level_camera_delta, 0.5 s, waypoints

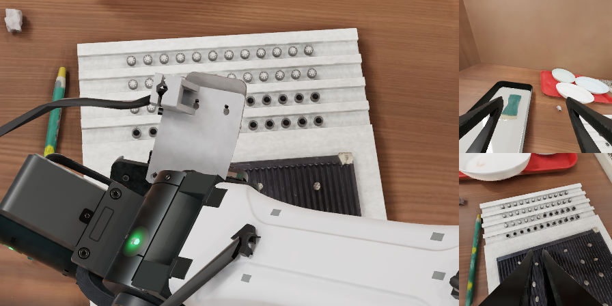R 23 675 215, 15 78 61, 98 -5 -19, 15. L -254 552 242, -3 9 100, 99 -11 4, 95. Camera 730, 7 94 33, 100 -7 0

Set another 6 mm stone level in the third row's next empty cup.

R493494481509512505499 L500500500
